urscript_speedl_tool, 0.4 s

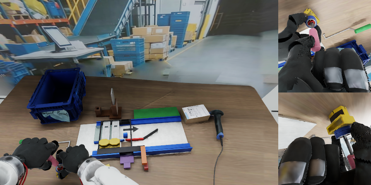R -313 638 209, -78 57 -28, 34 0 -94, 30, tips -16 -120 191, -13 -168 192, -19 -128 102, 4 -122 105, 16 -120 95. L -315 545 212, 20 98 8, -26 -3 97, 17, tips -14 119 192, -17 153 194, -21 118 118, -1 113 120, 10 115 110. Camera 684, 0 71 70, 100 1 0

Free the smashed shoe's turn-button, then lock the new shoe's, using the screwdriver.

speedl(in_tool([0.000, 0.000, 0.000, 0.00, 0.00, 0.00]), a=5) # right
rq_move(206) # right
set_thumb([0.000, 0.000, 0.000]) # right
set_index([0.000, 0.000, 0.000]) # right
set_middle([0.000, 0.000, 0.000]) # right
set_ring([0.000, 0.000, 0.000]) # right
set_little([0.000, 0.000, 0.000]) # right
speedl(in_tool([0.001, 0.001, 0.000, -0.19, 0.02, -0.75]), a=5) # left
rq_move(255) # left
set_thumb([0.000, 0.000, 0.000]) # left
set_index([0.000, 0.000, 0.000]) # left
set_middle([0.000, 0.000, 0.000]) # left
set_ring([0.000, 0.000, 0.000]) # left
set_little([0.000, 0.000, 0.000]) # left
